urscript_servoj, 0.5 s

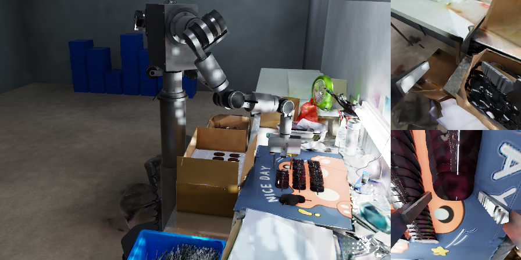R joints 123 -86 79 45 9 -77 -50, 392 -501 174, 1 0 -100, -83 56 -1, 68. L joints -80 -90 107 -97 22 42 -24, 509 432 291, 75 1 -67, -1 -100 -3, 78. Torso joints 367. Base. Camera -563 -1798 923, 35 87 -34, 93 -37 0
servoj([2.1486, -1.5087, 1.3707, 0.7899, 0.1641, -1.3427, -0.8705]) # right
rq_move(32) # right
servoj([-1.3987, -1.5732, 1.8635, -1.6912, 0.3903, 0.7367, -0.4254]) # left
rq_move(0) # left
set_torso([0.367])
set_base([0.000, 0.000, 0.0000])

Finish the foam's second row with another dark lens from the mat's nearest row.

servoj([2.1611, -1.5121, 1.3725, 0.7267, 0.1640, -1.2911, -0.8733]) # right
rq_move(107) # right
set_base([0.000, 0.000, -0.0003])
